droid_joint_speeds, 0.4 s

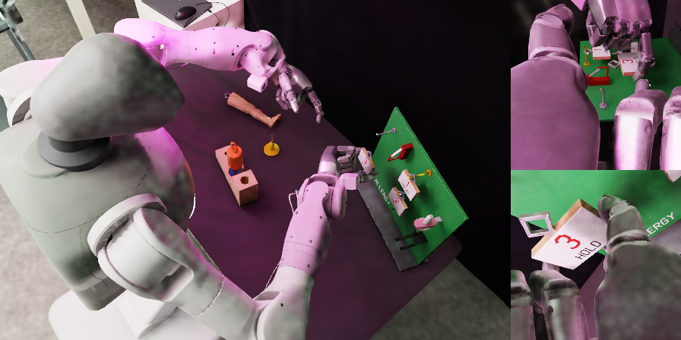R joints 35 -51 48 95 128 -6 11, 590 -270 212, 93 -36 -7, -37 -93 0, 62, tips -56 -61 202, -54 -138 201, -26 -78 97, -6 -81 91, 13 -87 80. L joints 83 -16 0 47 -16 37 -16, 530 -76 264, -56 -81 -18, 63 -27 -73, 84, tips -61 52 195, -65 152 194, -28 80 95, -8 83 91, 11 89 81. Camera -20 -527 1156, 33 39 -86, 77 -64 0

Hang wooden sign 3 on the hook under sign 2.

[-0.29, -0.31, 0.00, 0.05, 0.06, 0.02, -0.37, 0.79, 0.000, 0.000, 0.000, 0.000, 0.000, 0.000, 0.000, 0.000, 0.000, 0.000, 0.000, 0.000, 0.000, 0.000, 0.000, 0.00, 0.00, 0.00, 0.00, 0.00, 0.00, 0.00, 0.10, 0.000, 0.000, 0.000, 0.000, 0.000, 0.000, 0.000, 0.000, 0.000, 0.000, 0.000, 0.000, 0.000, 0.000, 0.000]
